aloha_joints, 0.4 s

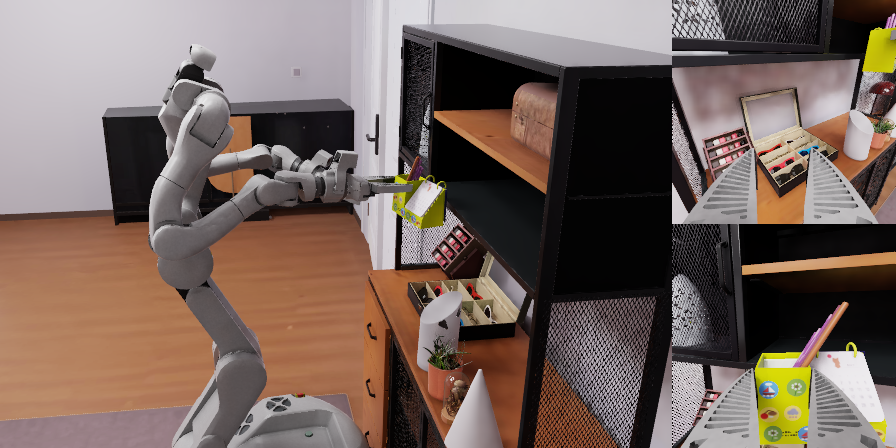R joints -106 -17 -1 -156 15 -33 -9, 378 -166 506, 98 15 -8, 15 -99 0, 71. L joints 99 27 -22 -119 -20 19 -45, 372 227 343, 74 -59 -31, -63 -78 -2, 69. Base. Camera -207 -1864 1039, 21 91 -34, 97 -23 0
[1.722, 0.480, -0.380, -2.079, -0.354, 0.335, -0.792, 0.57, -1.856, -0.289, -0.025, -2.731, 0.259, -0.570, -0.165, 0.59, 0.000, 0.000, 0.000]

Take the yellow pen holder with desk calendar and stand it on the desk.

[1.727, 0.498, -0.380, -2.055, -0.344, 0.327, -0.809, 0.64, -1.888, -0.318, -0.014, -2.697, 0.268, -0.503, -0.105, 0.25, 0.000, 0.000, 0.000]
